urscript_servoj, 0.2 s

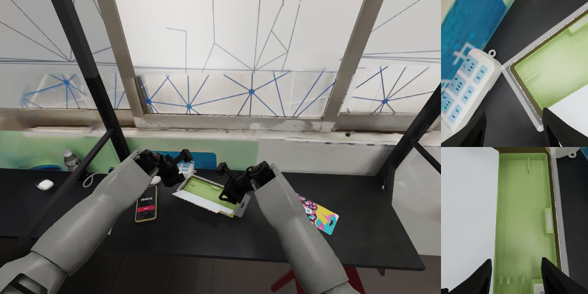R joints -25 -2 21 76 33 -39 64, 672 52 84, 27 60 -76, 90 -43 -1, 47. L joints 36 38 -39 -78 -2 36 45, 738 229 112, 49 -32 -81, -81 -51 -29, 52. Torso joints -310. Base. Camera 155 59 747, 76 1 -64, 0 -100 -1
servoj([-0.4294, -0.0367, 0.3603, 1.3268, 0.5799, -0.6796, 1.1176]) # right
rq_move(123) # right
servoj([0.6260, 0.6618, -0.6882, -1.3678, -0.0418, 0.6344, 0.7795]) # left
rq_move(107) # left
set_torso([-0.310])
set_base([0.000, 0.000, 0.0000])

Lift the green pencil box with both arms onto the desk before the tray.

servoj([-0.4294, -0.0361, 0.3603, 1.3252, 0.5799, -0.6770, 1.1162]) # right
rq_move(120) # right
servoj([0.7013, 0.6701, -0.7752, -1.3221, -0.0963, 0.5716, 0.8825]) # left
rq_move(109) # left
set_base([0.000, 0.000, 0.0001])
